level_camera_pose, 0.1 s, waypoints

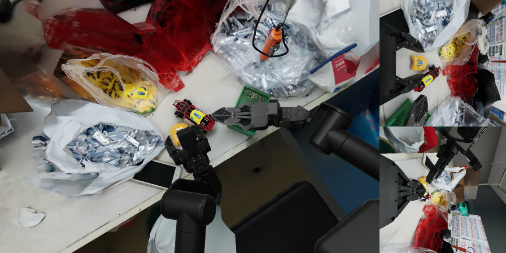R 80 1335 277, -97 24 5, 5 0 100, 0. L -24 1352 221, -28 72 63, 91 -1 42, 75. Camera 1419, 0 98 18, 100 0 0
R520834319403524505505500600000 L494838305472572563591499542075

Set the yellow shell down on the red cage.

R520834319403524506506500600000 L494839304473572564592500540076
